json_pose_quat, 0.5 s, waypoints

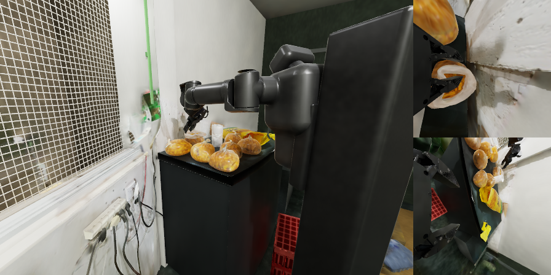R 267 -442 255, 77 29 -57, 36 -93 1, 103. L 728 341 132, 61 27 -75, 53 -83 14, 47. Camera -599 519 416, 94 -23 -25, -24 -97 0
{"right": {"position": [0.267, -0.442, 0.255], "rotation": [0.082, -0.870, -0.164, -0.458], "gripper": 0.103}, "left": {"position": [0.728, 0.341, 0.132], "rotation": [0.036, -0.891, -0.286, -0.351], "gripper": 0.047}}

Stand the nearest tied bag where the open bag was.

{"left": {"position": [0.617, 0.211, 0.152], "rotation": [-0.012, -0.949, -0.072, -0.308]}}
